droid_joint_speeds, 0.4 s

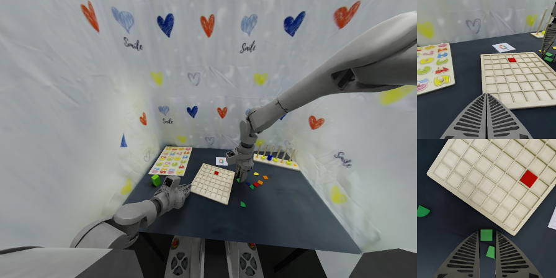R joints 48 -22 -148 -101 56 -26 36, 335 -151 19, 0 0 -100, 97 26 0, 31. L joints 110 24 -1 -148 -15 50 -7, 275 132 26, 74 -34 -58, -43 -91 -1, 0. Base. Camera -115 25 582, 84 1 -54, 0 -100 0

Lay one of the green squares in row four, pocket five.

[-0.01, 0.01, 0.00, 0.01, 0.00, 0.00, -0.01, 0.85, 0.00, 0.00, 0.00, 0.00, 0.00, 0.00, 0.00, 1.00, 0.000, 0.000, 0.000]
